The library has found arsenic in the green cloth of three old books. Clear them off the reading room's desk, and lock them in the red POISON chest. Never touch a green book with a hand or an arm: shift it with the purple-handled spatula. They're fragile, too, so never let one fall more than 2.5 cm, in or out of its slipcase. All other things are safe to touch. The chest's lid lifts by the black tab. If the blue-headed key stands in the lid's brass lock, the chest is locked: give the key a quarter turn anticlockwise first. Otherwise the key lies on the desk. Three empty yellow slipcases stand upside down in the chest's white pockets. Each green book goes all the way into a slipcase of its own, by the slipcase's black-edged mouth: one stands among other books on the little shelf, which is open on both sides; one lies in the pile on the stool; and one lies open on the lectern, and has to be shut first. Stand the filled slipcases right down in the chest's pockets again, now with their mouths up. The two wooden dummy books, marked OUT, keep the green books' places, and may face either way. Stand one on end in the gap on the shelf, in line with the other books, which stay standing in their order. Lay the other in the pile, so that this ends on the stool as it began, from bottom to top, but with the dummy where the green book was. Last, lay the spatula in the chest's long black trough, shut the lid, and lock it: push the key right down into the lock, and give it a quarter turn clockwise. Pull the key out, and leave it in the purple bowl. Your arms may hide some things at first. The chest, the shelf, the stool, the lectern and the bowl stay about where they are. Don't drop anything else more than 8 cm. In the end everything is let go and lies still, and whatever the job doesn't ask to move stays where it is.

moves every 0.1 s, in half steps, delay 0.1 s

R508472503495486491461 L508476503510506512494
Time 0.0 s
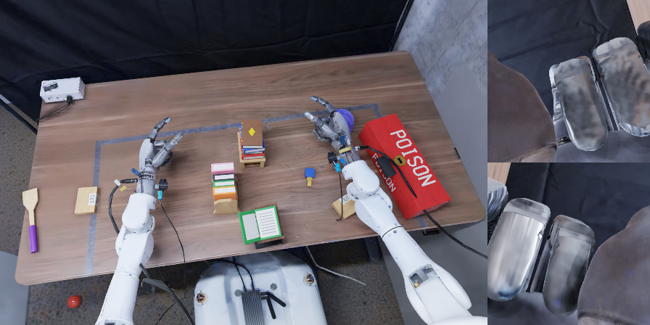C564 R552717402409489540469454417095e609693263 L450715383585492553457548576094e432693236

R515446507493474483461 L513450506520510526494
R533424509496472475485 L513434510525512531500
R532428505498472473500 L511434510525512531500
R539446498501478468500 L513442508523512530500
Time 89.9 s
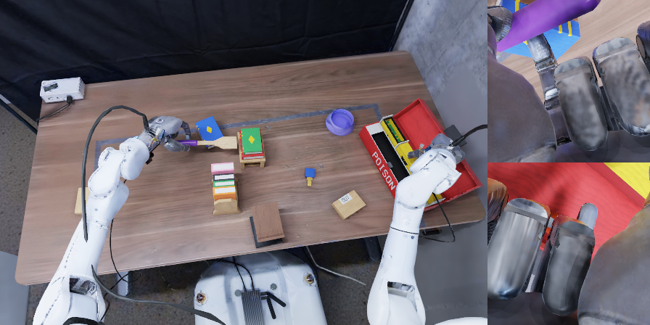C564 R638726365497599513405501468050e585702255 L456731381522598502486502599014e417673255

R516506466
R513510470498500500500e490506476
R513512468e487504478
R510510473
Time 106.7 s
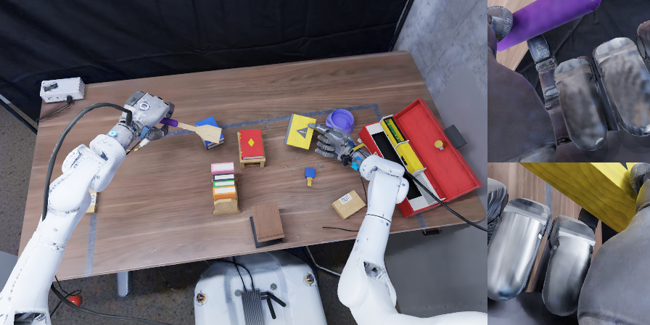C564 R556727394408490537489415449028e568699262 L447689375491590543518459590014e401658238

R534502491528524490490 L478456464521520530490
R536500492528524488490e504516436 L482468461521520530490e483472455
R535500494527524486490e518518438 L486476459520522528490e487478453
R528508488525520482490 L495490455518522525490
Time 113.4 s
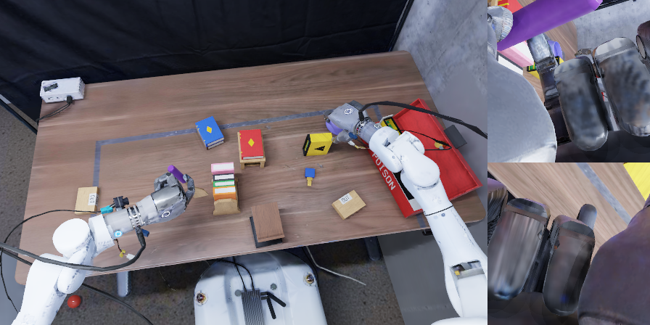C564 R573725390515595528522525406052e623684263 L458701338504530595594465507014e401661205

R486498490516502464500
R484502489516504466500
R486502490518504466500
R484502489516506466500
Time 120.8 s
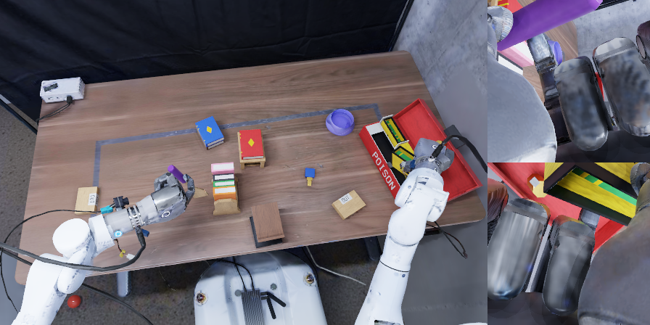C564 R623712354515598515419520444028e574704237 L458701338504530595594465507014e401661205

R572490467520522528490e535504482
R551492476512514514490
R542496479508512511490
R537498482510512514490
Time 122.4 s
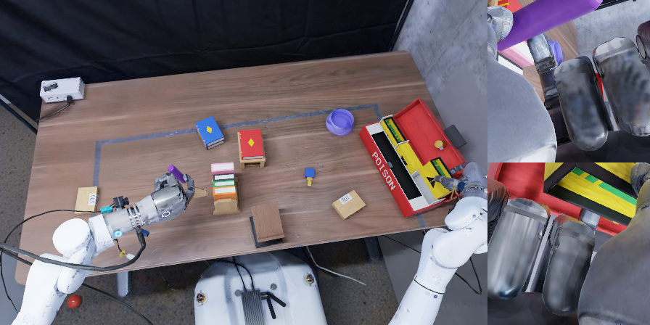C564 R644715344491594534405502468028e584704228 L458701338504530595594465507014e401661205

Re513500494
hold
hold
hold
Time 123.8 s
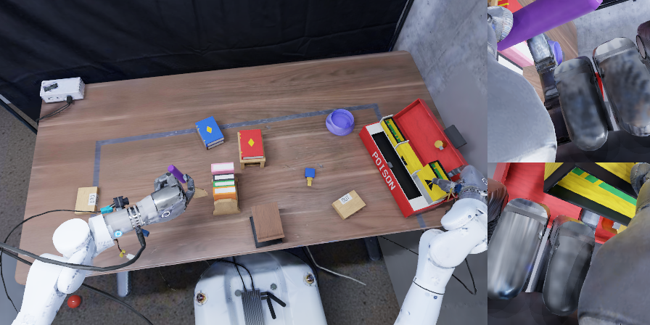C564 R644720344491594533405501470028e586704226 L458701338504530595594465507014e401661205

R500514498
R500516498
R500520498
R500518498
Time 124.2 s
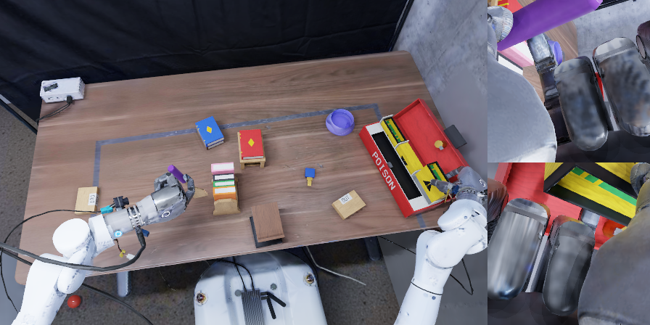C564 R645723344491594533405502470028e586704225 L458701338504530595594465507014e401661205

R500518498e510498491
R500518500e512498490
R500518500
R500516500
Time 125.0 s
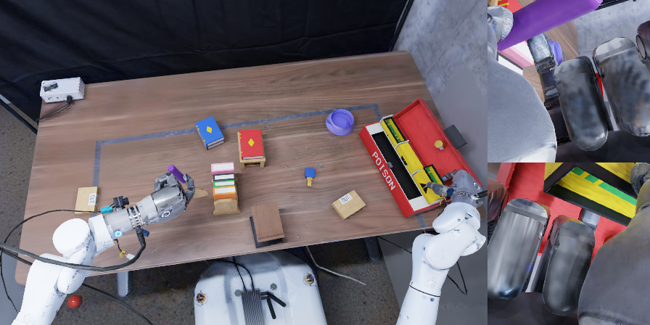C564 R645728344492594533405502470028e586704223 L458701338504530595594465507014e401661205

R500518498
R500512498
R500514498e511498494
R500516498e511498492
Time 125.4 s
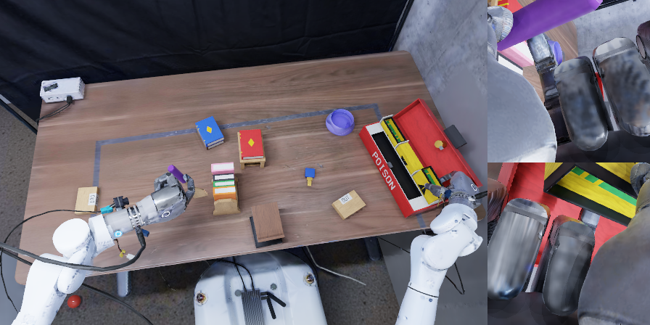C564 R645731344491594533405502470028e586704223 L458701338504530595594465507014e401661205

R498518498
R500518498
R500518498
R500518498
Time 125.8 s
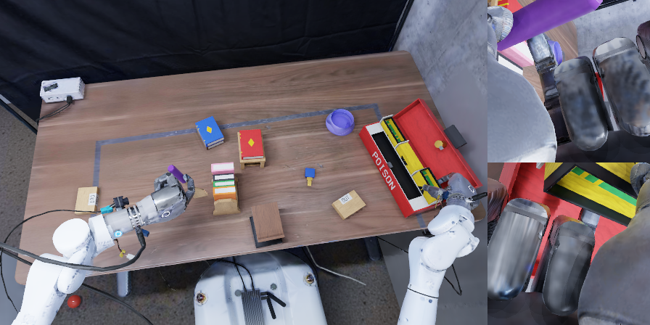C564 R645734344491594533405502470028e586703222 L458701338504530595594465507014e401661205

R500518498
R500518498
R500516498
R500516498
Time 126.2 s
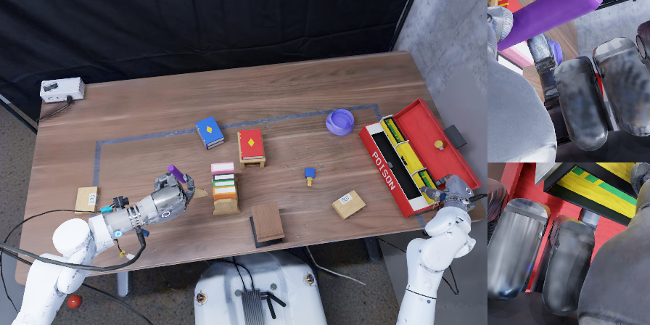C564 R645737344491594533405502470028e586703221 L458701338504530595594465507014e401661205

R500518498e509498493
R500518498e511498492
R500518498
R501514496
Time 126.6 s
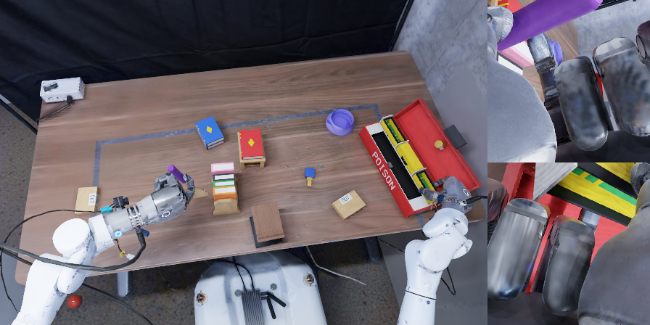C564 R645739344491594533405502470028e587703220 L458701338504530595594465507014e401661205

R499512496
R499512494
R499512494
R499512494
R499512494
R499512494
R499512494
R499512494
R499512494498500502540
R499512494498500502540
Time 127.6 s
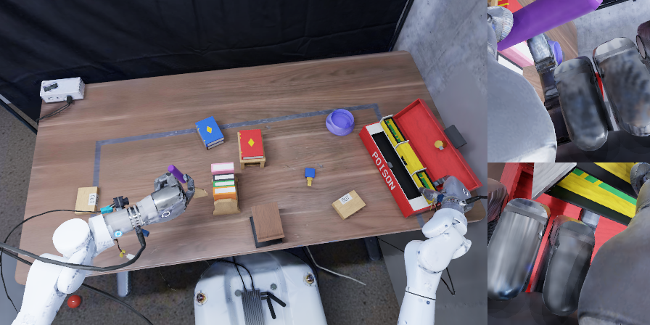C564 R645739344492594534405503470032e587703220 L458701338504530595594465507014e401661205

R499510494498500502540
R500502498498500500524
R502502498500500500516
R502500500500500500506
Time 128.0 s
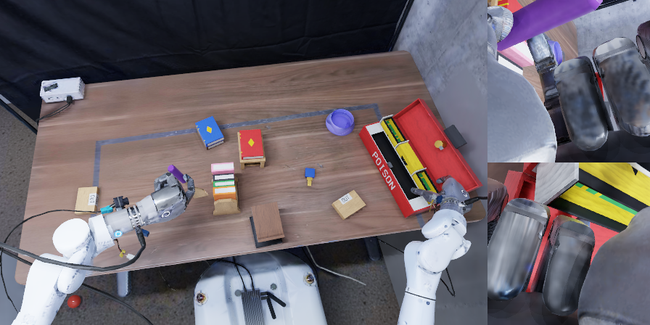C564 R645741344491594533405501470081e587703220 L458701338504530595594465507014e401661205

hold
hold
hold
R500494500
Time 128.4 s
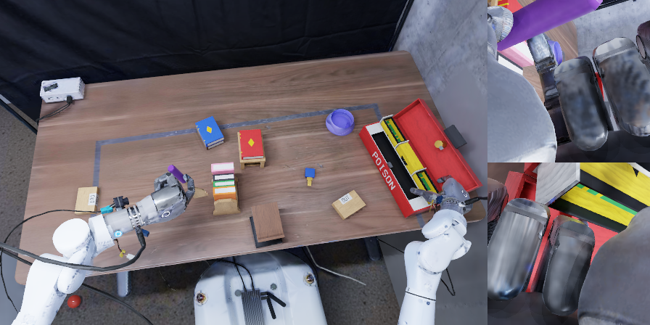C564 R645741344491594533405501470082e587703220 L458701338504530595594465507014e401661205

R500488500
R499468504
R497452506
R486446522499490496500
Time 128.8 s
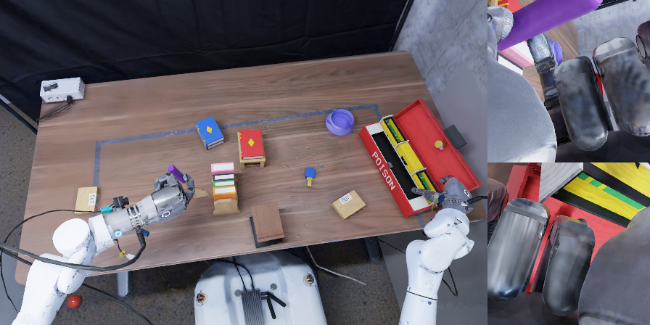C564 R645737343491594532405501470082e589703221 L458701338504530595594465507014e401661205

R476452533495482491500
R466468547490474486500
R457482554488468486500
R451492553486466486500
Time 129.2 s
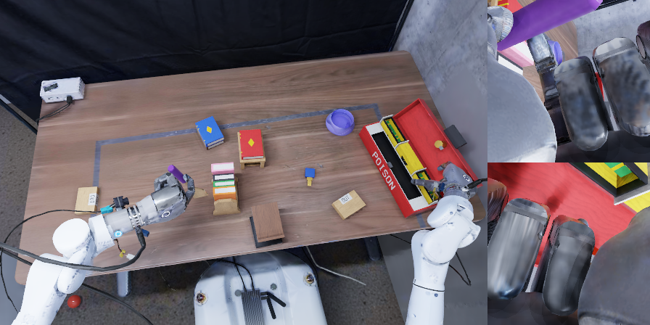C564 R639730351494597524411506455082e596702225 L458701338504530595594465507014e401661205

R452496545486466486500
R453498539488464484500
R454500533488464484500
R454504523488464486500
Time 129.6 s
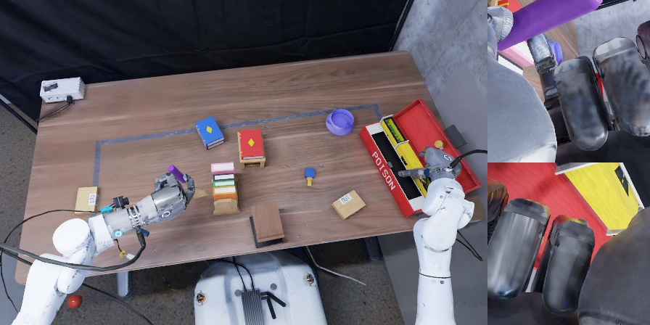C564 R631730358500599516424510436082e604701230 L458701338504530595594465507014e401661205

R454504519490464486500e549480508
R458506511490464486500e548478502
R457510503490462484500
R458512497490462484500
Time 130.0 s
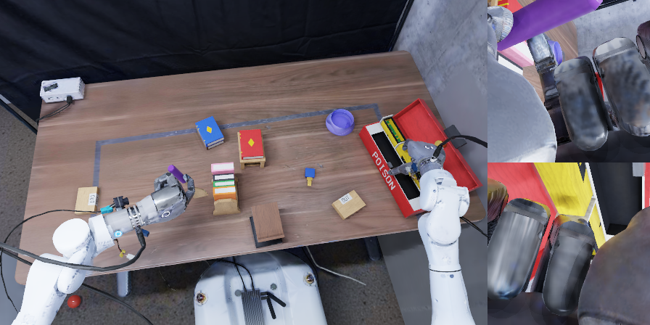C564 R621730362507599509447512416082e614697231 L458701338504530595594465507014e401661205

R459514493492464485500
R459516489492464487500
R458518485492464487500
R461518479492464485500
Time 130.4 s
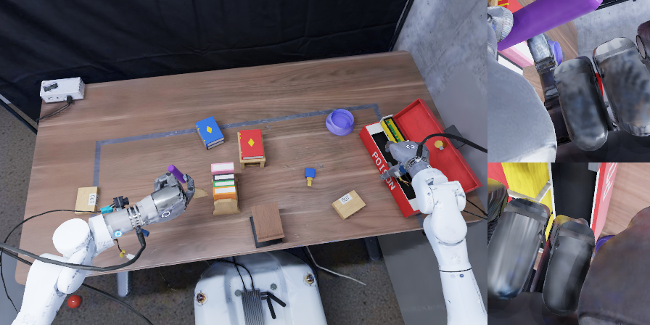C564 R613733360516599507471511405082e621692231 L458701338504530595594465507014e401661205

R459518475494462485500
R458520471494462485500
R460520469495462483500
R459520465497462483500
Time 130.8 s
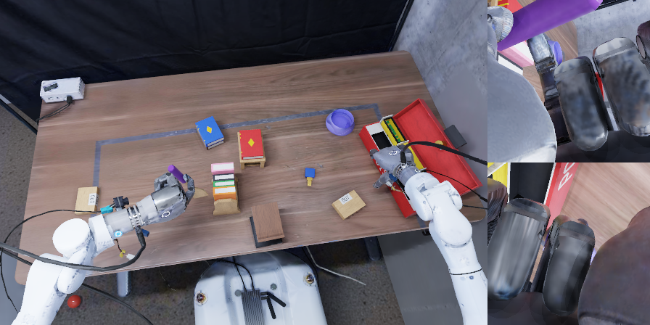C564 R606735356524597508495510401082e627688229 L458701338504530595594465507014e401661205

R457522463496464485500
R460524457494464485500
R461522455497462483500
R464520458499466484500
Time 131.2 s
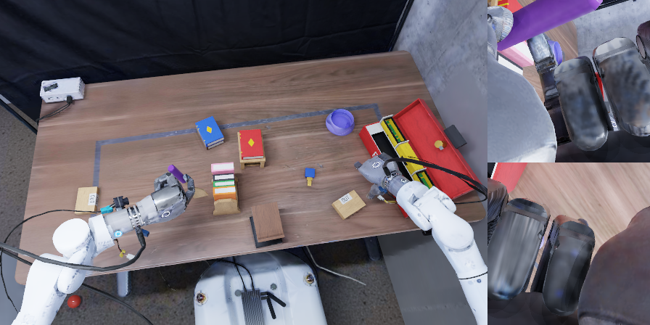C564 R598739349531594514522507403082e632683228 L458701338504530595594465507014e401661205

R468520460498472486500
R473518465498476489500
R483510479499486494500
R488508484499490496500
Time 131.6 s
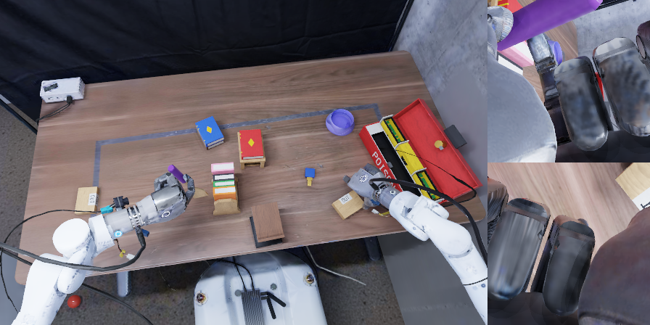C564 R592742343537591519540503408082e636679226 L458701338504530595594465507014e401661205

R486508484499488496500
R485508481499488494500
R488506484499490494500
R486506484499490496500
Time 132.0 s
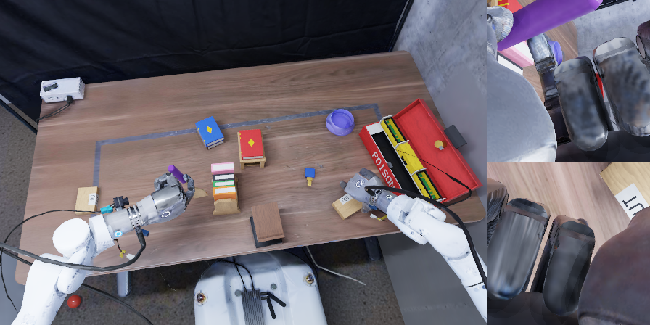C564 R590744340539590522546501411082e637678226 L458701338504530595594465507014e401661205

R490506486501492496500
R488506486501492496500
R490506488498492498500e510488502
R493504493e508490503
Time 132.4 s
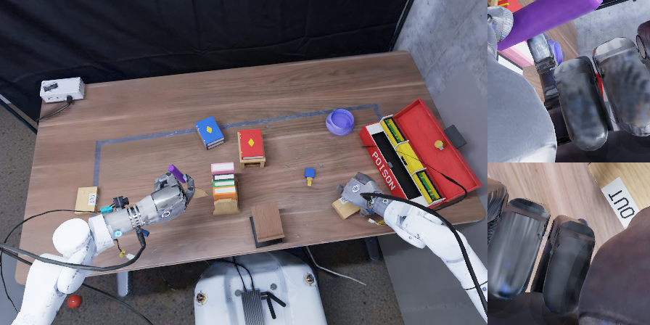C564 R589745338540589524551500414082e638677226 L458701338504530595594465507014e401661205

R499502496
R498502498
hold
hold
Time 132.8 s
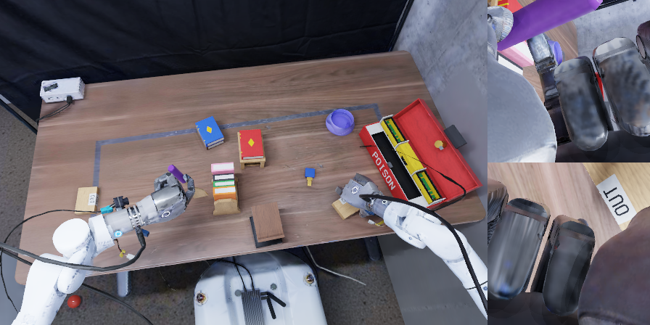C564 R588745337540589524552500415082e638676226 L458701338504530595594465507014e401661205

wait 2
R500514500
R500526500
R500528498
R498524500
R498518500
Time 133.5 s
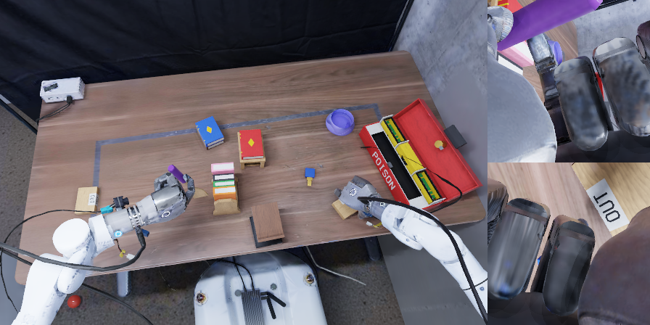C564 R588750337540589524552499415082e638676226 L458701338504530595594465507014e401661205

R500516500
R500516500
R500516502500502500500
R498514502
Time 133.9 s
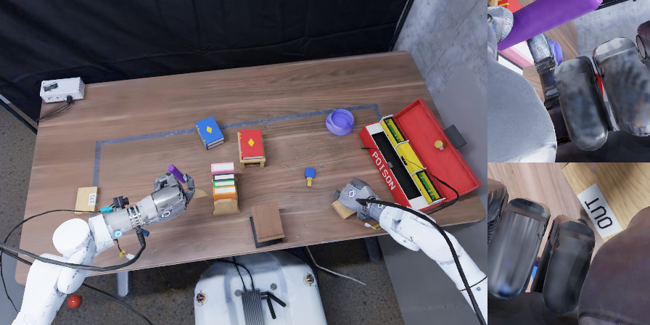C564 R588753337540589524552499415082e637677226 L458701338504530595594465507014e401661205

R498508500
hold
hold
hold
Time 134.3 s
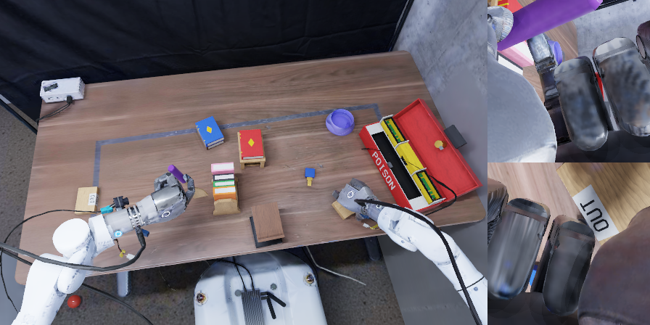C564 R588754337540589524552499415082e637678226 L458701338504530595594465507014e401661205

R500500500502500500460
R502500500502500500460
R500502500500500500460
R500502500500500498460
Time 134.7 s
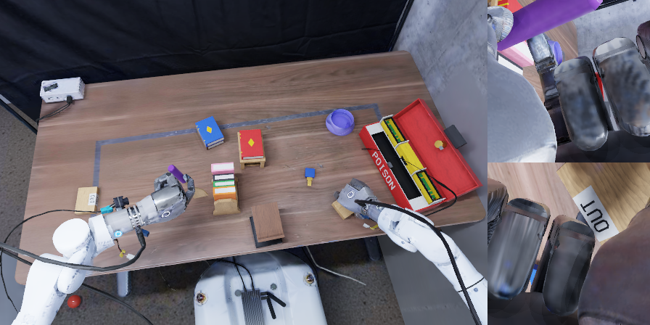C564 R588754337540588524552500415059e637678226 L458701338504530595594465507014e401661205

R500490500500500498460
R500480500500500500460
R488458510499496504490
R480442523499492506490
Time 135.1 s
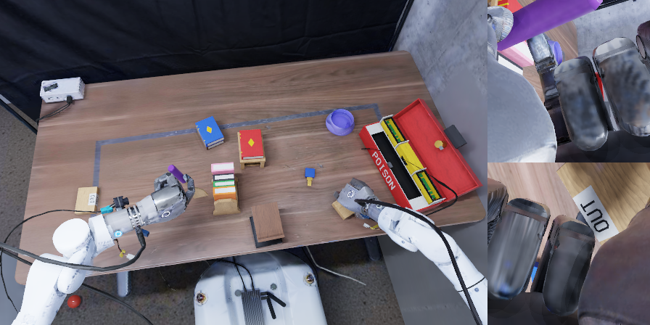C564 R587752336540589523552499415059e637677227 L458701338504530595594465507014e401661205

R456432547500484510490
R439430565499478516490
R437440563502476514490
R446452556505478509490
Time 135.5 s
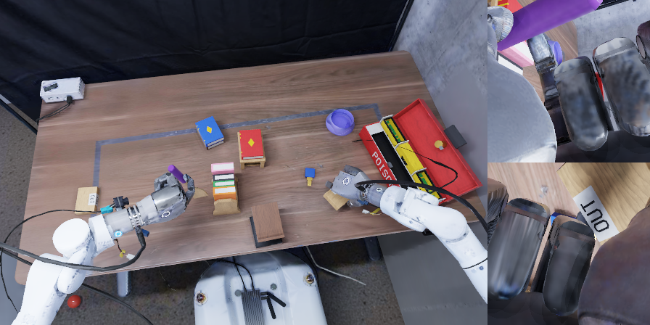C564 R576739345527593526563503423059e638675239 L458701338504530595594465507014e401661205

R444462546503480509490
R460472534501486506490
R458472534503484505490
R448472534503480505490
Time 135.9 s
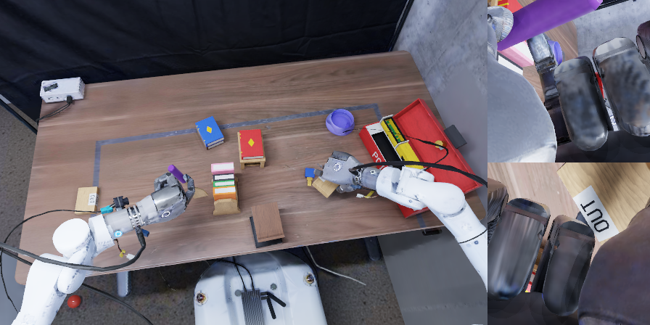C564 R567734351519594529572506431059e637674251 L458701338504530595594465507014e401661205

R439464539503478507490
R458472532503484505490
R456476531504484503490
R444478533504478501490
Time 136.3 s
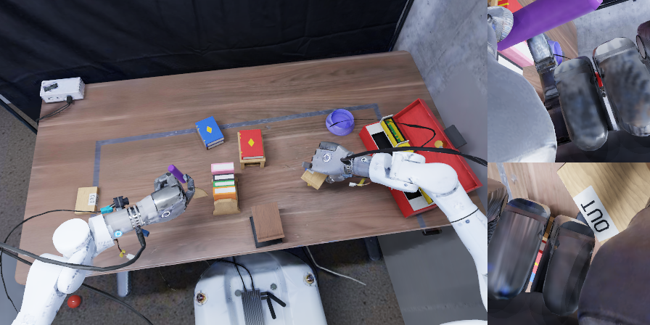C564 R558730356513594532579509440059e635674260 L458701338504530595594465507014e401661205

R433470540506476503490
R452476533506484503490
R454480531504482501490
R444484533505478497490
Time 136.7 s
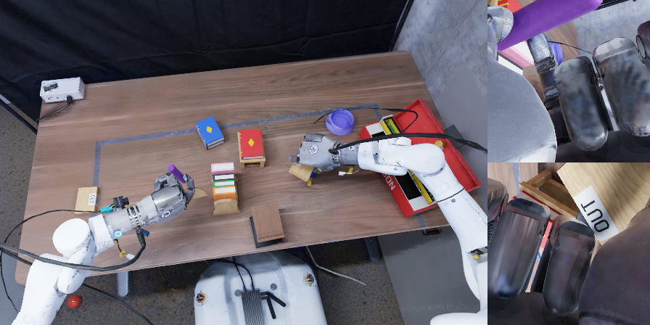C564 R548726361507593536587511452059e629674272 L458701338504530595594465507014e401661205

R430476541506476499490
R453480529506484501490
R454486531505482497490
R447492536505478495490e458468568
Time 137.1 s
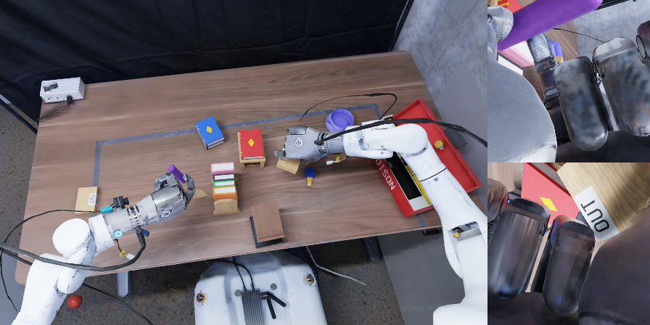C564 R537724368504592539594510466059e620671285 L458701338504530595594465507014e401661205

R428484541507474497490e449458577
R459486530505484497490
R457492527503484494490
R449498538505480493490
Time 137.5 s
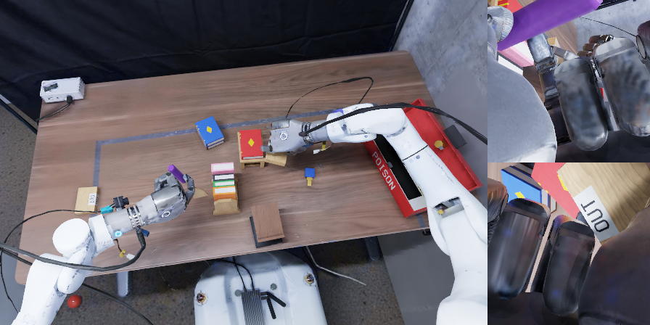C564 R527723374501591542598508480059e611665296 L458701338504530595594465507014e401661205

R432492544505474493490
R457490529503484494490e462450546
R461496530503486492490e458444544
R462508536506482491490
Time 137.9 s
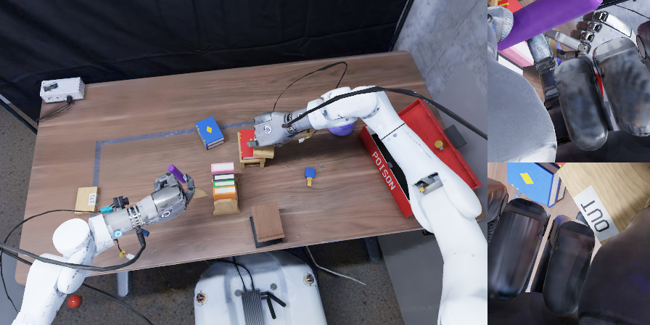C564 R517723380498590544600505493059e600657306 L458701338504530595594465507014e401661205

R454506535506480491490
R471498526503488494490
R485508520503494496490
R489518518503496496490
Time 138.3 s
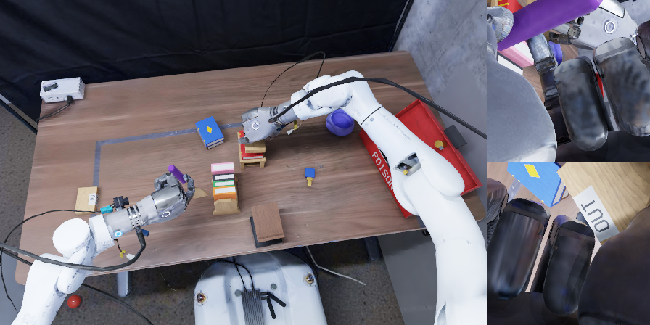C564 R510724384497589546600501503059e590650311 L458701338504530595594465507014e401661205

R486520512501494496490
R490510509
R499508508
R501512504
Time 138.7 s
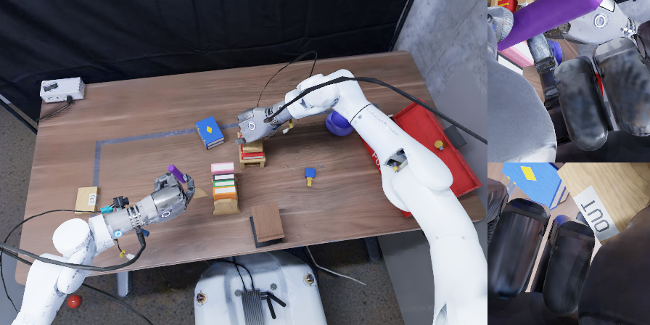C564 R508728386498589546600499506059e585649312 L458701338504530595594465507014e401661205

R500514502
R498516500
R500516498
R500516498
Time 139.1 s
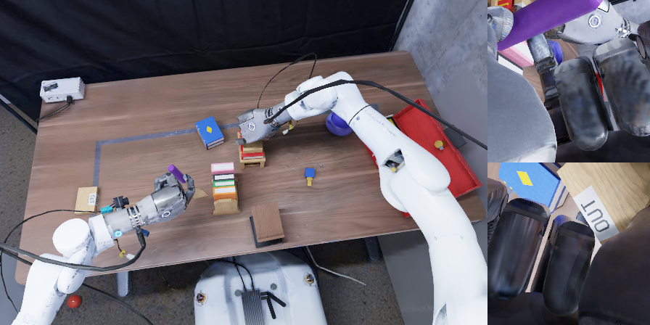C564 R508731387498589546600499506059e584649312 L458701338504530595594465507014e401661205

R500510500
hold
hold
hold
